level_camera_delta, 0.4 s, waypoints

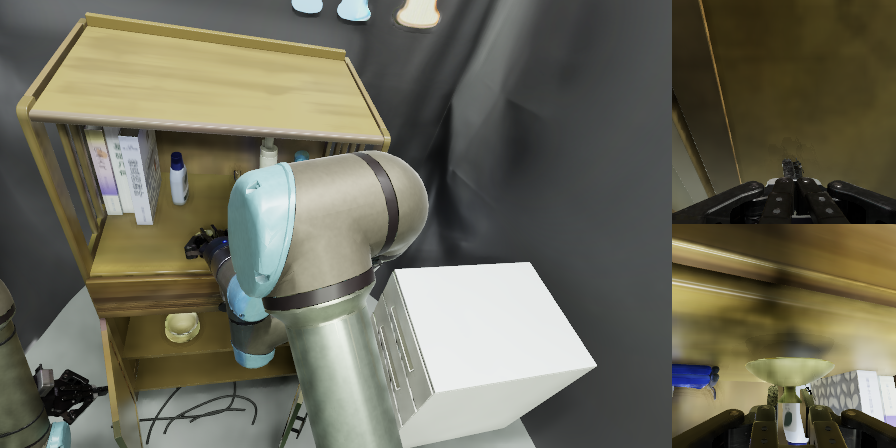R -161 662 603, -45 41 80, -87 0 -49, 20. L -371 1034 373, 69 59 42, 53 -1 -85, 0. Camera 711, 14 68 72, 98 -20 0

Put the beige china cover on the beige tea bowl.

R500483500500500500480 L500500500500500500499
